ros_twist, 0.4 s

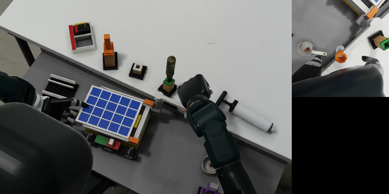R 514 -88 119, -1 5 -100, 68 73 3, 77, tips -22 81 171, -23 177 186, -35 84 132, -58 91 125, -76 101 110. L 400 195 34, 70 -71 -6, -6 1 -100, 23, tips 35 84 176, 43 145 193, 45 88 133, 67 94 123, 84 103 107. Camera 14 -225 1214, 38 21 -90, 49 -87 0

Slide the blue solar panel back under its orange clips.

right_twist: {linear: {x: 0.000, y: 0.000, z: 0.000}, angular: {x: 0.00, y: 0.00, z: 0.00}}
right_gripper: {position: 0.082}
right_thumb: {thumb_x: 0.000, thumb_y: 0.000, thumb_z: 0.000}
right_index: {index_x: 0.000, index_y: 0.000, index_z: 0.000}
right_middle: {middle_x: 0.000, middle_y: 0.000, middle_z: 0.000}
right_ring: {ring_x: 0.000, ring_y: 0.000, ring_z: 0.000}
right_little: {little_x: 0.000, little_y: 0.000, little_z: 0.000}
left_twist: {linear: {x: -0.021, y: 0.046, z: 0.015}, angular: {x: 0.02, y: 0.00, z: 0.00}}
left_gripper: {position: 0.029}
left_thumb: {thumb_x: 0.000, thumb_y: 0.000, thumb_z: 0.000}
left_index: {index_x: 0.000, index_y: 0.000, index_z: 0.000}
left_middle: {middle_x: 0.000, middle_y: 0.000, middle_z: 0.000}
left_ring: {ring_x: 0.000, ring_y: 0.000, ring_z: 0.000}
left_little: {little_x: 0.000, little_y: 0.000, little_z: 0.000}
